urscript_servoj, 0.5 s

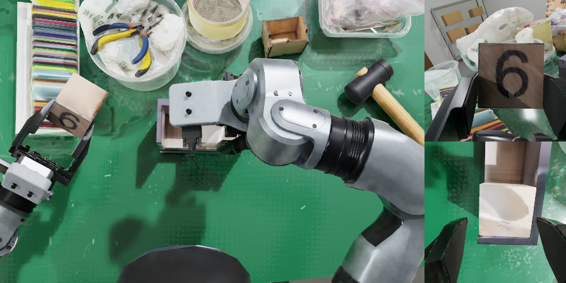R joints -119 -53 71 -7 45 72 70, 269 -41 105, 0 26 -97, 100 -5 -1, 59. L joints -68 108 -101 -26 -54 -53 12, 284 160 118, 83 -56 5, -52 -79 -31, 51. Camera 130 -7 746, 18 -3 -98, -5 -100 2
servoj([-2.0697, -0.9170, 1.2322, -0.1305, 0.7922, 1.2485, 1.2227]) # right
rq_move(72) # right
servoj([-1.1803, 1.8868, -1.7664, -0.4474, -0.9466, -0.9273, 0.2166]) # left
rq_move(94) # left

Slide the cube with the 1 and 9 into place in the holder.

servoj([-2.0236, -0.8888, 1.2366, -0.1167, 0.7952, 1.2511, 1.1714]) # right
servoj([-1.1788, 1.8884, -1.7677, -0.4494, -0.9466, -0.9290, 0.2166]) # left
rq_move(140) # left
